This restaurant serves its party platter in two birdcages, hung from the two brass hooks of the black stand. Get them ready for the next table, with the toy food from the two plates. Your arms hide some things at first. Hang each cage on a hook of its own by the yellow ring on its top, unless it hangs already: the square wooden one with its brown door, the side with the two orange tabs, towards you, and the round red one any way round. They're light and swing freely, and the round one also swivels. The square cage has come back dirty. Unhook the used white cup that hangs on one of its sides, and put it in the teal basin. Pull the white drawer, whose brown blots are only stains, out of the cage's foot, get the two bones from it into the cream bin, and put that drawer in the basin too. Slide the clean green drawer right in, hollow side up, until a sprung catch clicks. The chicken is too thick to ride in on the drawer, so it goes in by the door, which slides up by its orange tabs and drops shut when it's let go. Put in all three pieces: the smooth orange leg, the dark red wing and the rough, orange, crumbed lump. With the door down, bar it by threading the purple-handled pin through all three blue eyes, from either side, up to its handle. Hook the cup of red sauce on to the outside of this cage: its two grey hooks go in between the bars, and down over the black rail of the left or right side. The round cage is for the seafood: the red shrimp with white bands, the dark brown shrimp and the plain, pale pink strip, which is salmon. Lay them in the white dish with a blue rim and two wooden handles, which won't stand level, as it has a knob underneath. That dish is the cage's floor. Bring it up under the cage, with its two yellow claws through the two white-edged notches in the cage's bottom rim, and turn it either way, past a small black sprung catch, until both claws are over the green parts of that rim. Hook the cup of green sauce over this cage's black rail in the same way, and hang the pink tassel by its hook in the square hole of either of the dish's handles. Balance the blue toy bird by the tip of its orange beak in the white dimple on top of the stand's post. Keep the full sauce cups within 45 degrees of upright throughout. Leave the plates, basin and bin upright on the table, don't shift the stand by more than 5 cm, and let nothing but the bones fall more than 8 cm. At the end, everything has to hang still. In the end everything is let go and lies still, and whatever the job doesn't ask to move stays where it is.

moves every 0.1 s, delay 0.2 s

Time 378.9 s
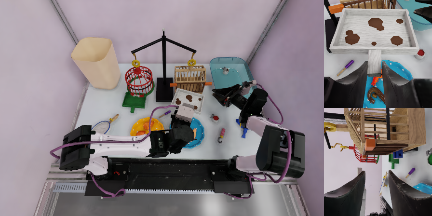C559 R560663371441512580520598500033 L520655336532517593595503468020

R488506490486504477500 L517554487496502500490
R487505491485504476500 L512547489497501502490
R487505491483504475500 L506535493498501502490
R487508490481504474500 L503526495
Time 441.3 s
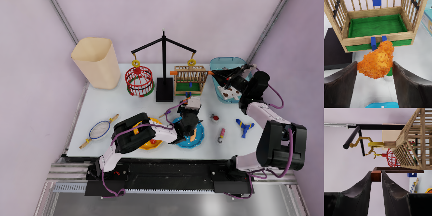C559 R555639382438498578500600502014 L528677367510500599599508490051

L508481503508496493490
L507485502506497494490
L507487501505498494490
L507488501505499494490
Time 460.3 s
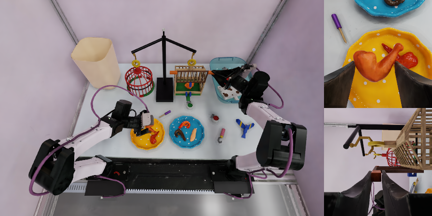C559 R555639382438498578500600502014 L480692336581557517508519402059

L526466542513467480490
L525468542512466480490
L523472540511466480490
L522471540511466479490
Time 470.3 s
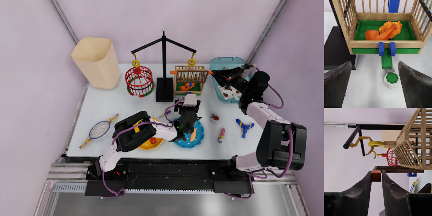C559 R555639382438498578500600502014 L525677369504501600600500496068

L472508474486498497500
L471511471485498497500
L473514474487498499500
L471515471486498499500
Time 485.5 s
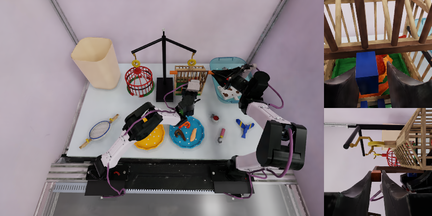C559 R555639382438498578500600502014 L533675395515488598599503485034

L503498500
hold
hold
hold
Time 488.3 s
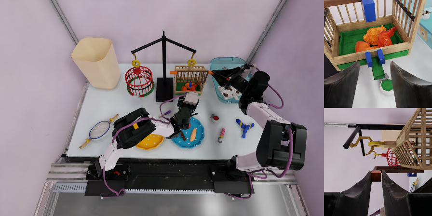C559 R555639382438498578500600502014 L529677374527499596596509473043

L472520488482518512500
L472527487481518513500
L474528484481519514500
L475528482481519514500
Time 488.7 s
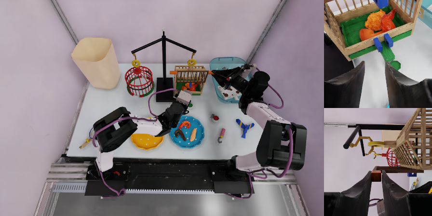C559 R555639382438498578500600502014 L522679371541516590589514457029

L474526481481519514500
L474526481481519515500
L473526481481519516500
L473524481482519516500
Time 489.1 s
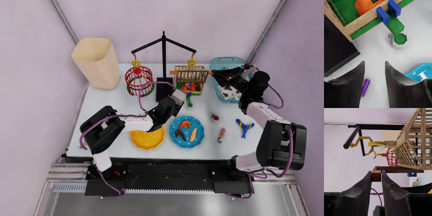C559 R555639382438498578500600502014 L514687368551538577579515440029

L475519482483519514500
L484507486489515509500
L488499491491513507500
L490495495493511505500
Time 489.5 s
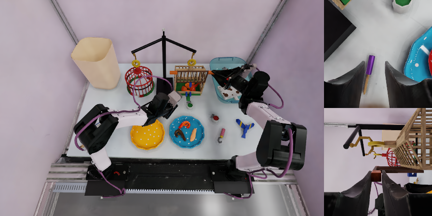C559 R555639382438498578500600502014 L506697365554561559566513426029

L490494498494510505500
L491494500497507503500
L492498499497506503500
L493500499497506503500
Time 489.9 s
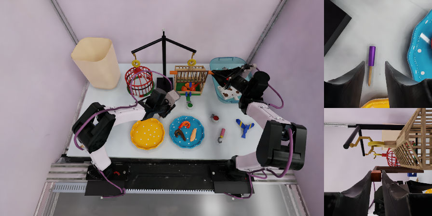C559 R555639382438498578500600502014 L503698364555568549559510420029

L493499502497505503500
L494500504498504502500
L494504503498503502500
L495507502497503503500
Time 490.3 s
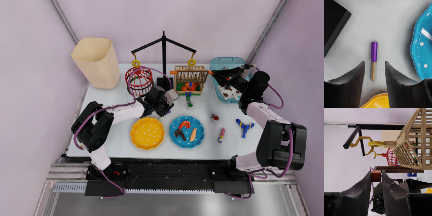C559 R555639382438498578500600502014 L501697364555571543554508417029

L496506501498502502500
L498503502
L498501501
hold
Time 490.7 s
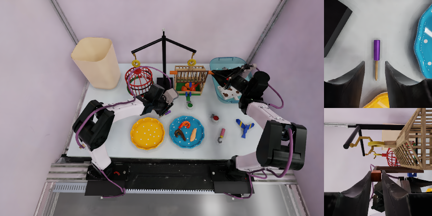C559 R555639382438498578500600502014 L500699365555573540553507415029

hold
hold
hold
hold
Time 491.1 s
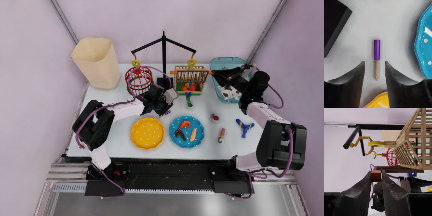C559 R555639382438498578500600502014 L499699365555573540552507415029

hold
hold
R500503500 L502503499
R500505500 L505505499500501500500
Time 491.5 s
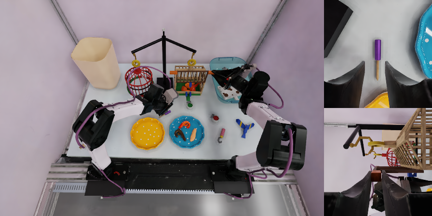C559 R555639382438498578500600502014 L499699366555573540552508415029

R500512501 L508511500
R500518501 L510516502
R500528501 L514519505
R500535501 L516520508
R500535500 L517515509503500498500
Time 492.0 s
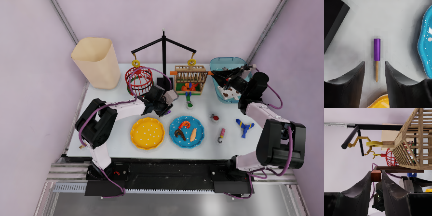C559 R555642382438498578500600503014 L499703365553575538552507415029

R500531500 L517509508503500497500
R500522499 L516501509504499497500
R500517499 L514497508504499497500
R500515499 L511498505503499498500
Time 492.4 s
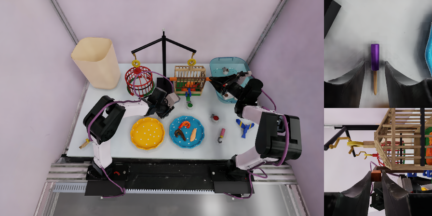C559 R555652383438500578500600500014 L501710367553576537551506414029

R500515499 L509498504503499498500
R500515499 L508499503
R499511498 L508499503
R499510498 L507499502
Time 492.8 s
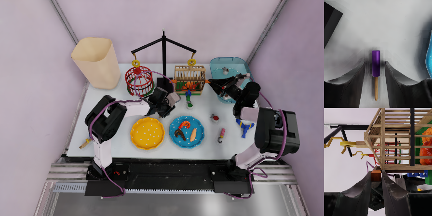C559 R555656383438498578500600502014 L503710368554575538551507414029

R499510498 L506499501
R500512499 L506499501
R500512499 L506499501
R500510498 L505499501
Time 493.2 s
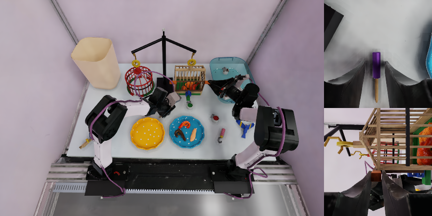C559 R555658383438498578500600503014 L503710368555574539551507414029

R499507498 L503499501
R499506498
R499505498
R500505498
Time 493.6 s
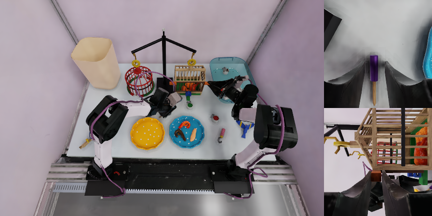C559 R555660383438498578500600503014 L505710368555574540551508414029

R500505498
R499505498
R499504499
R499502499
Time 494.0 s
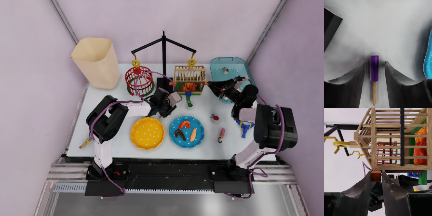C559 R555660383438498578500600503014 L504710368555574540552508415029

hold
hold
hold
L500500500500500500471
L500500500500500500471
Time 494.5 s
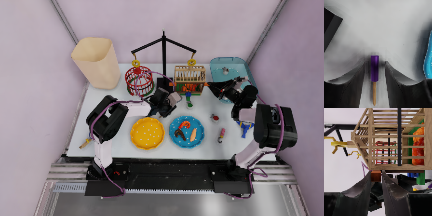C559 R555661383438498578500600502014 L504710368555574540552508415029

L500500500500500500482
L500500500500500500490
L500500500500500500490
L500500500500500500490
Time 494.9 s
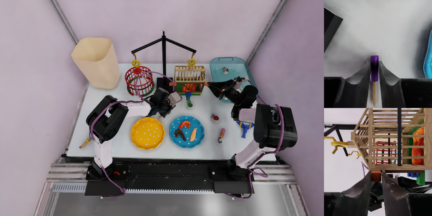C559 R555661383438498578500600503014 L504710368555574540552508415011

L497495500
L494491499500500501490
L492484497501500502490
L491476494502500503490
L492463492507501504490
L494450492512501504490
L502445490518504504490
L507448487521506506490
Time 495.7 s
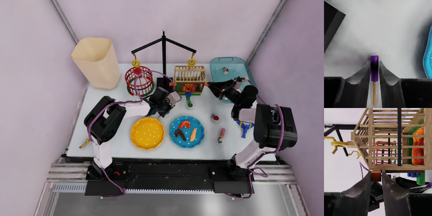C559 R555661383438498578500600502014 L503707368552574542553510416011

L511459487522508508490
L513468488523508510490
L515474493524509511490
L518472497526509510490
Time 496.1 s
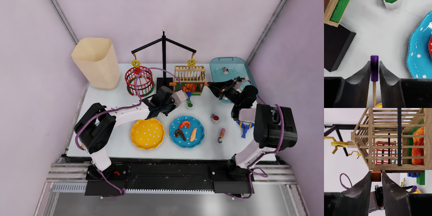C559 R555661383438498578500600502014 L509692364554567551546528416011

L522470502527509509490
L525469506527510508490
L530469508528510508490
L533472510528510508490
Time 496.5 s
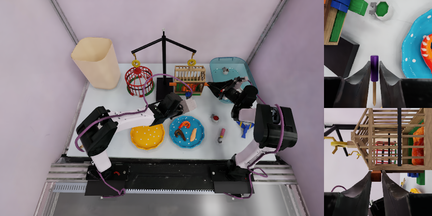C559 R555661383438498578500600502014 L516687361554561558533548419011

L535476509527510508490
L535478508527510508490
L537476510528510507490
L539474511529510506490
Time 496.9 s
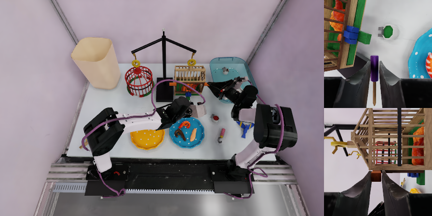C559 R555661383438498578500600502014 L527682362557551564519568429011

L541475512529510504490
L542477513529510503490
L542484516528509502490
L541490517526508502490
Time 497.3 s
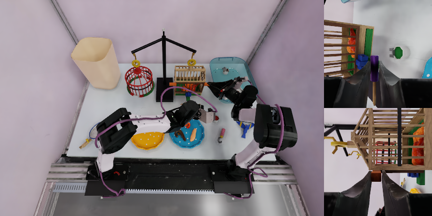C559 R555661383438498578500600502014 L538679363561541568508582443011

L530490513521506501490
L522492515517504500490
L516491515514503499490
L516490518512502497490
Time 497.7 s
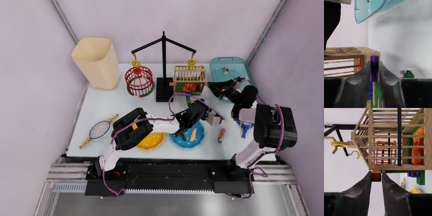C559 R555661383438498578500600502014 L550682368566529569499593462011

L512494515510502498490
L507497514508501499490
L504496514506501499490
L503495514505501498490
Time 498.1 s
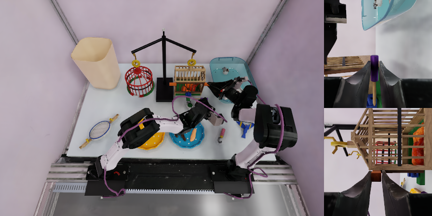C559 R555661383438498578500600502014 L555682370568523570498595470011

L503495513505501498490
L502495512504501498490
L500495511504501498490
L498494512503501498490
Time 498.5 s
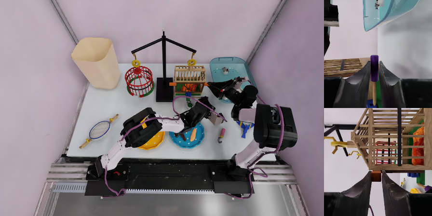C559 R555661383438498578500600502014 L557684373568521571498596474011

L498492510503500498490
L499492508
L500493506
L500494504
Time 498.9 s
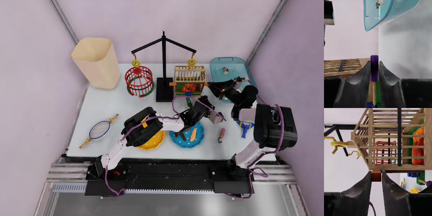C559 R555661383438498578500600502014 L556684375568520571498597475011

L499495504
L499494504
L499495504
L499496503
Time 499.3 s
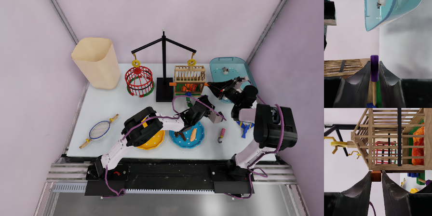C559 R555661383438498578500600502014 L557684376568519571498597475011

L499498502
hold
hold
hold
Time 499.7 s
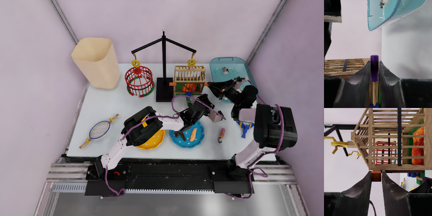C559 R555661383438498578500600502014 L556682377568518571499597477011

hold
L500500500
L500500500500501500490
L498501502
L496503504
L494503504
L494504504
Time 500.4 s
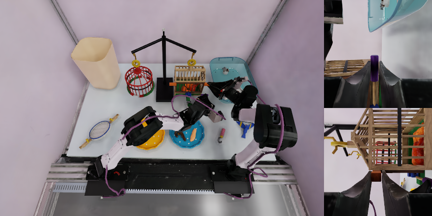C559 R555661383438498578500600502014 L557682377569517571499597477011

L495505501
L496506499
L497507498
L496507498
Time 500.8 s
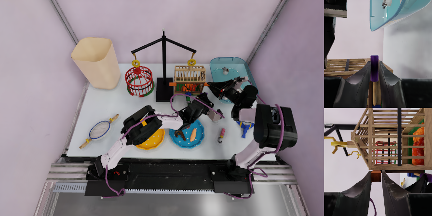C559 R555661383438498578500600502014 L556681378569516571500597478011

L496507498
L497506499
L498502499
hold
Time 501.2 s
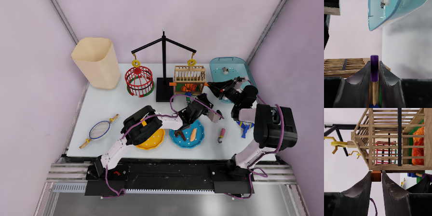C559 R555661383438498578500600502014 L555683378569517571499597477011

hold
hold
L500498500
L500498500
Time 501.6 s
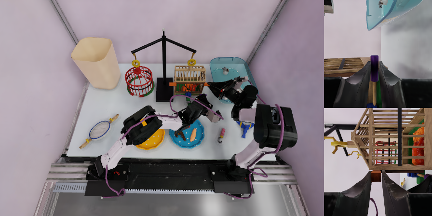C559 R555661383438498578500600502014 L555684378569518570499597477011

L500497500
L499497500
L499496500
L498496500
L497495500
L496494500
L496492500
L497489500
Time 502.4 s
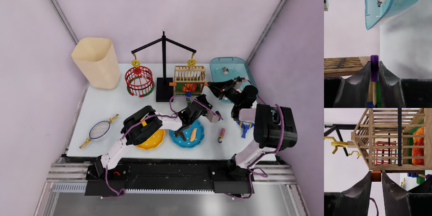C559 R555661383438498578500600502014 L554685378568519570498597476011

L497486500
L496485500
L496484501
L496482501501500497490
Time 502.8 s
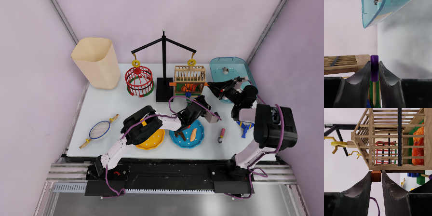C559 R555661383438498578500600502014 L553687378568520570496597475011

L498479501502499497490
L498479502502499497490
L498479502502499497490
L498479502502499497490
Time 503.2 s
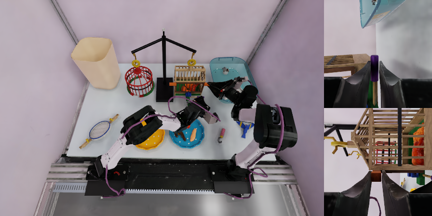C559 R555661383438498578500600502014 L552689377569521570496597475011

L498479502502499497490
L498480502502499497490
L499485502
L500490501
L500490502
L500490502
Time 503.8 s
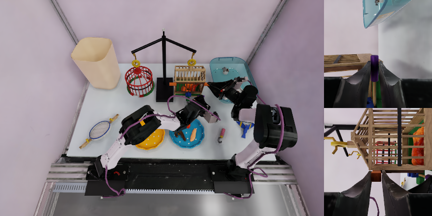C559 R555661383438498578500600502014 L552686377569520569497597475011

L500490501
L500491501
L500491502
L500491502
